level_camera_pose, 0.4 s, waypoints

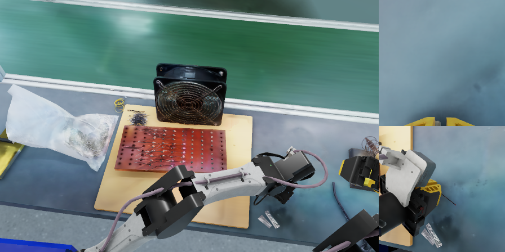R 390 742 346, -39 76 52, 85 52 -12, 94. L 257 941 418, 31 88 37, 72 4 -70, 5. Camera 968, 0 84 55, 100 0 0
R598686337461576552585552488094 L564735355531588537572504430005

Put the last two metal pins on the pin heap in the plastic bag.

R598686337461576552585552489094 L564723353535586538572502430001
